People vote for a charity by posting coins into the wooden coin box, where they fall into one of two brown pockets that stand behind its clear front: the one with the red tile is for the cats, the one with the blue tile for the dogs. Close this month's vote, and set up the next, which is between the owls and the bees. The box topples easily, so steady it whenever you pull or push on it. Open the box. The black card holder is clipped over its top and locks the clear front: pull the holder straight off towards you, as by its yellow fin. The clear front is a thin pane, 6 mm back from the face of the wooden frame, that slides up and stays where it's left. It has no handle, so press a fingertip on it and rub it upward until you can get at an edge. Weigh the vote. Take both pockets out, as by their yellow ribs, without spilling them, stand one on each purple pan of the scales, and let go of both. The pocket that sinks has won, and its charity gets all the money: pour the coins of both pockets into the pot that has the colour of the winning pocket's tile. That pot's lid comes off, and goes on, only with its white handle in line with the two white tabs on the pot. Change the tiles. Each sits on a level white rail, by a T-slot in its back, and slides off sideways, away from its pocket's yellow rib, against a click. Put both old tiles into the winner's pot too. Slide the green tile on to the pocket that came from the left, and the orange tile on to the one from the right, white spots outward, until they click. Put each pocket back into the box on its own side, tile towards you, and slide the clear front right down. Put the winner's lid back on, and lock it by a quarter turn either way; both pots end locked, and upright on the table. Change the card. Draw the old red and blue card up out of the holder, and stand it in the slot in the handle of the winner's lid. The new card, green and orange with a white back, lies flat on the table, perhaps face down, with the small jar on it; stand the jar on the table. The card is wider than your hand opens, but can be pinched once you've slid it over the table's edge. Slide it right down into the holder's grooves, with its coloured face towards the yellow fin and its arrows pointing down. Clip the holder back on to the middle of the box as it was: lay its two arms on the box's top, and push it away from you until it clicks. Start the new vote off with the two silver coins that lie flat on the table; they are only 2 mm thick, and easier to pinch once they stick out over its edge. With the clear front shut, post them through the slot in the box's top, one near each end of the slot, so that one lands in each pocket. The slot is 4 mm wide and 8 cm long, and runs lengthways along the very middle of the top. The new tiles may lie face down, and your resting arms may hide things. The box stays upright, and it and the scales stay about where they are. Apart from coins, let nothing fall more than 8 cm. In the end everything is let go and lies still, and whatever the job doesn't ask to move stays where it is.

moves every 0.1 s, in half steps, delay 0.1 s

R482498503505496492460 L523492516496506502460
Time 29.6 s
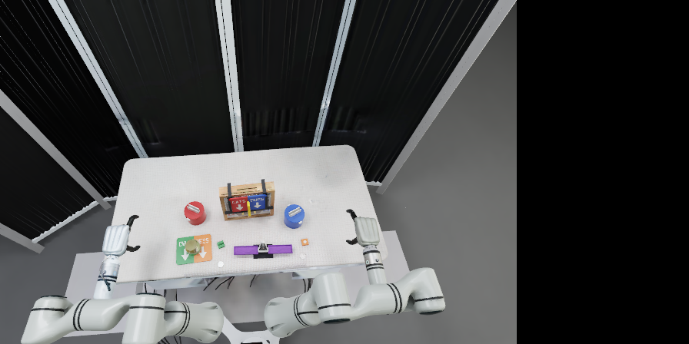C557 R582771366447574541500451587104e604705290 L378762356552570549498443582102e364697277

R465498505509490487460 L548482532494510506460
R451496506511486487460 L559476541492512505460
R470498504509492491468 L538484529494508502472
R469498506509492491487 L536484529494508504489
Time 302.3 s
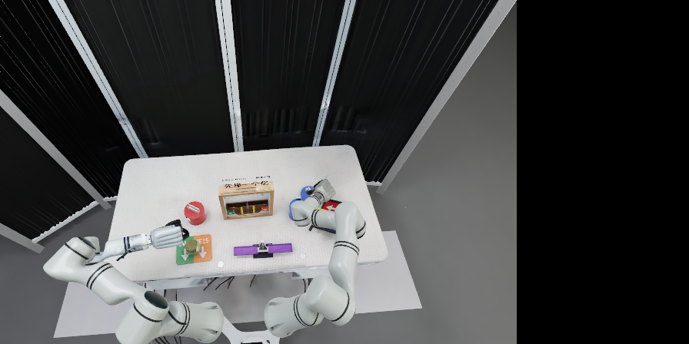C557 R553789418446563555576508565034e564708342 L417767362506585553599500487019e375688311

R505514508502524506500
R501514508502522506500
R498510504500512504500
R502508504500512504500
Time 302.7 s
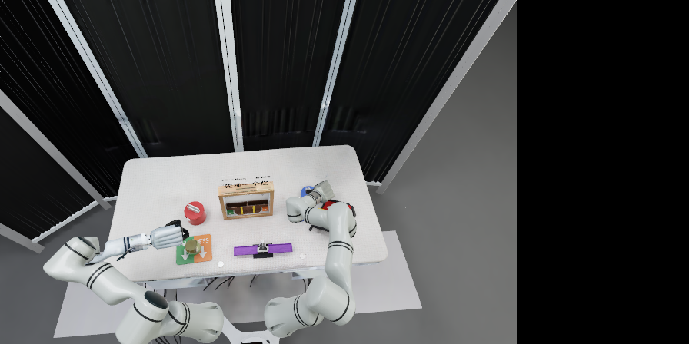C557 R553791420451561562583511554034e559712343 L417767362506585553599500487019e375688311

R504510506500518506500
R502512506500520506500
R500512506500518504500
R500508502500510502500
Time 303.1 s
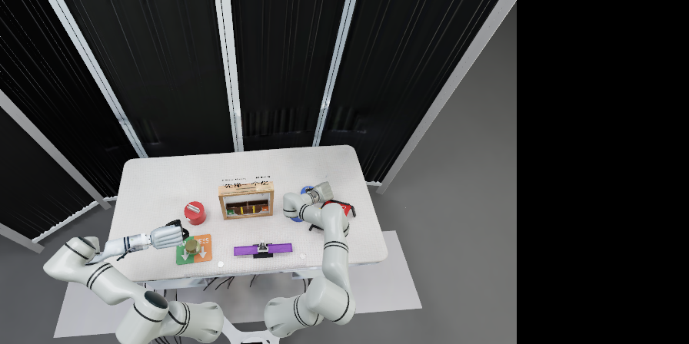C557 R554793422458560568589514543034e555714343 L417767362506585553599500487019e375688311

R498504498
hold
hold
R500514498
R500524498
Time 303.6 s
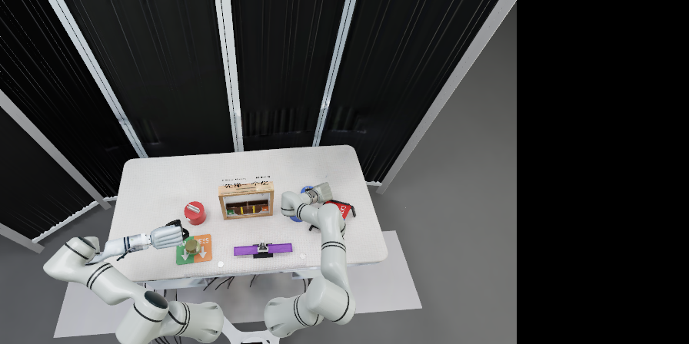C557 R554794421458559569590514542034e552716343 L417767362506585553599500487019e375688311

R500526498
R502522500
R502518500
R500514498
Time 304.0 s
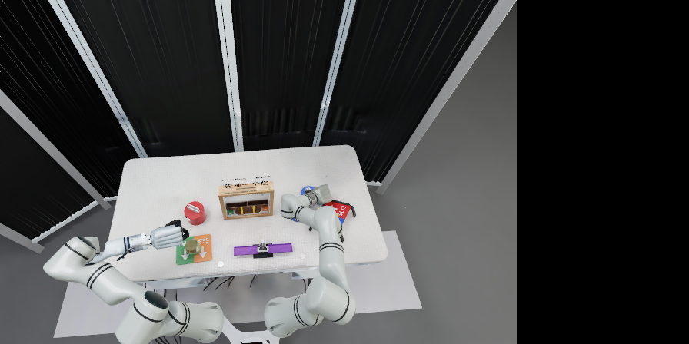C557 R554799421458559569590514542034e551719343 L417767362506585553599500487019e375688311

R500514498
R502516500
R502516500
R502510498
